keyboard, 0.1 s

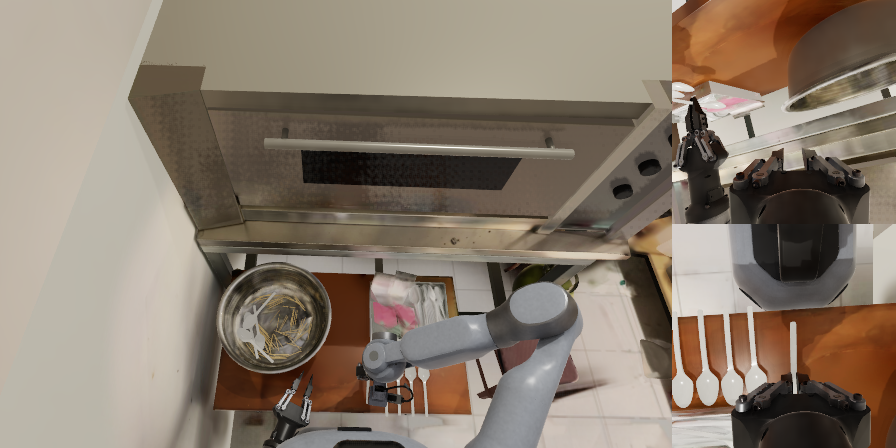R 123 1252 212, -4 100 4, -100 -5 7, 6. L -47 1127 194, 33 22 92, -89 -24 38, 24. Camera 1316, 2 87 50, 100 -2 0

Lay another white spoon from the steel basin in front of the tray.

R> d5 f8 s6 q1 l1 x6
